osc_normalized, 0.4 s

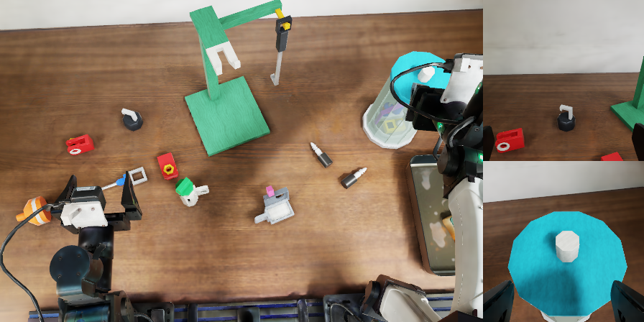R 368 -352 254, 84 -12 -53, -14 -99 0, 67. L 242 258 203, 100 4 -6, 4 -100 -2, 94. Camera -1 5 890, 36 0 -93, -4 -100 -1

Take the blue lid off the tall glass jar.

[0.054, -0.007, -0.043, 0.009, 0.004, 0.011, -0.40, 0.000, 0.000, 0.000, 0.000, 0.000, 0.000, -1.00]
